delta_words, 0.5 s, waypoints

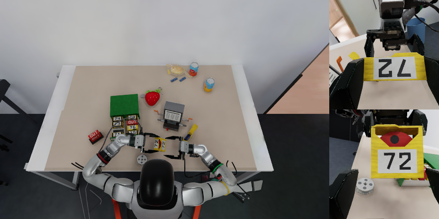R 29 935 336, -99 5 11, 9 -24 97, 79. L -16 898 337, 99 13 -4, -8 27 -96, 62. Camera 1107, 2 86 51, 100 -2 0

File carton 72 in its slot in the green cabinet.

R right 17 up 4 away 1 tipleft 1 open 1 L left 35 down 2 away 28 tipnear 3 ccw 15 tipleft 4 close 3
